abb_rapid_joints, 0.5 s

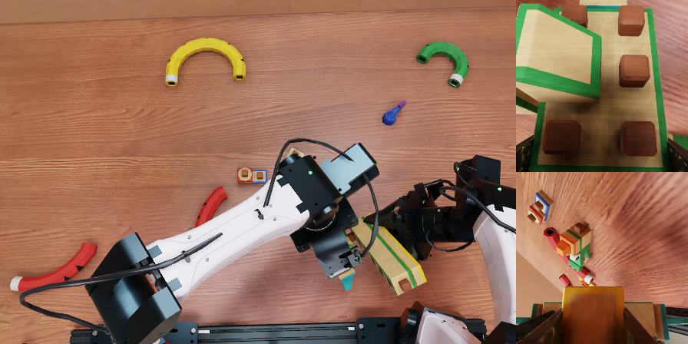R joints -16 72 42 -67 -47 29, 187 -177 136, 14 72 -68, -70 -41 -58, 31. L joints -57 105 87 -62 10 99, 183 -86 145, -5 -23 -97, -39 90 -20, 63. Camera 19 24 908, 34 1 -94, -2 -100 -1
T_ROB_R: MoveAbsJ [-16.4,72.1,41.9,-66.5,-46.9,28.9], vmax, fine, tool0;
T_ROB_R: g_MoveTo 31.2;
T_ROB_L: MoveAbsJ [-57.0,105.3,87.5,-62.3,10.0,99.2], vmax, fine, tool0;
T_ROB_L: g_MoveTo 63.5;

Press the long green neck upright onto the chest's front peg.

T_ROB_R: MoveAbsJ [-16.4,72.2,41.9,-67.3,-47.4,28.8], vmax, fine, tool0;
T_ROB_R: g_MoveTo 0.0;
T_ROB_L: MoveAbsJ [-56.7,105.5,87.5,-63.0,9.8,99.1], vmax, fine, tool0;
T_ROB_L: g_MoveTo 22.3;
